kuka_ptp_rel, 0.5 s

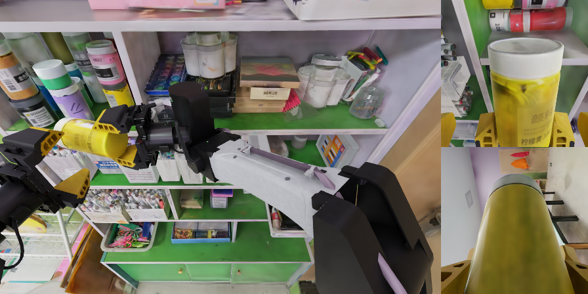R joints 39 123 102 19 -55 89, 367 232 356, -8 100 -2, -2 -2 -100, 65. L joints 29 55 33 20 45 -88, 329 291 349, 96 -26 -3, 3 -1 100, 93. Camera 72 8 617, 73 0 -69, 0 -100 -1

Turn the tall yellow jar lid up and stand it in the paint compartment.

R: GRIP(52.2)
L: PTP_REL {A1 -4.24, A2 6.23, A3 2.16, A4 4.79, A5 -4.11, A6 0.06}
L: GRIP(93.8)
